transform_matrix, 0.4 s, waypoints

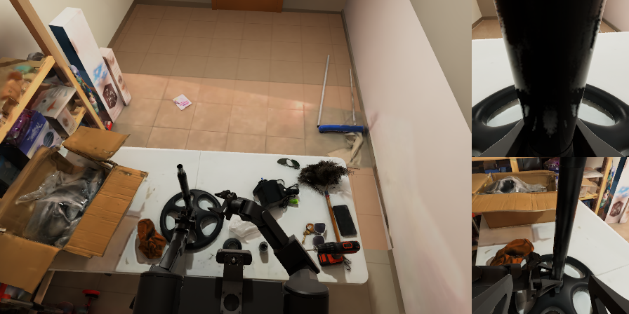R 406 104 366, 31 90 -30, 95 -32 0, 66. L 471 247 108, 96 -8 -28, -9 -100 -1, 36. Camera -103 -7 1474, 56 2 -83, 6 -100 1
right matrix: 0.102 0.946 0.308 0.406 0.282 -0.324 0.903 0.104 0.954 -0.005 -0.299 0.366; gripper: 0.066
left matrix: 0.281 -0.089 0.956 0.471 -0.035 -0.996 -0.083 0.247 0.959 -0.010 -0.283 0.108; gripper: 0.036

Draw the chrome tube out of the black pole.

right matrix: 0.055 0.967 0.250 0.431 0.257 -0.256 0.932 0.131 0.965 0.013 -0.263 0.441; gripper: 0.065
left matrix: 0.264 -0.082 0.961 0.463 -0.035 -0.997 -0.075 0.247 0.964 -0.014 -0.266 0.094; gripper: 0.000
